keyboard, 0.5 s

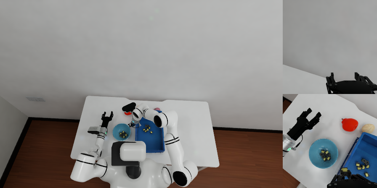R -51 1190 475, -15 98 12, 85 7 52, 14. L -264 1263 610, 15 6 99, 92 -36 -12, 62. Camera 1417, 1 84 54, 100 -1 0

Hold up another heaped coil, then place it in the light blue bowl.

R> a34 f49 s18 i2 q4 j2 x14
